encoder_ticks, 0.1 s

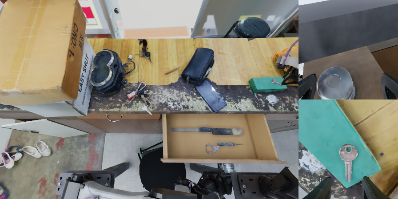R joints -25 140 127 -78 -2 -82, 428 -530 255, 0 4 -100, 84 -54 -2, 35. L joints -96 170 89 65 -27 92, 13 -261 78, 36 -90 -24, 6 28 -96, 76. Camera 110 90 797, 37 1 -93, 1 -100 -1
1768,3636,3489,1159,2027,1116,35,955,3981,3065,2783,1743,3095,76

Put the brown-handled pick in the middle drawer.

1788,3535,3434,1158,1910,1134,36,933,3930,2900,2918,1655,2955,76
